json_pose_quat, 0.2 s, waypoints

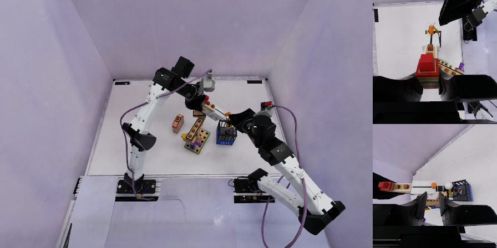R 255 -184 281, 94 20 -28, -5 -73 -68, 35. L 298 -31 313, -5 -76 -65, -100 5 2, 31. Camera -178 27 953, 51 1 -86, 0 -100 -2
{"right": {"position": [0.255, -0.184, 0.281], "rotation": [0.287, -0.768, 0.228, -0.525], "gripper": 0.035}, "left": {"position": [0.298, -0.031, 0.313], "rotation": [0.309, 0.629, -0.655, 0.285], "gripper": 0.031}}

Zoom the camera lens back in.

{"right": {"position": [0.270, -0.180, 0.281], "rotation": [0.285, -0.764, 0.222, -0.534], "gripper": 0.034}, "left": {"position": [0.297, -0.031, 0.306], "rotation": [0.302, 0.634, -0.657, 0.274], "gripper": 0.000}}
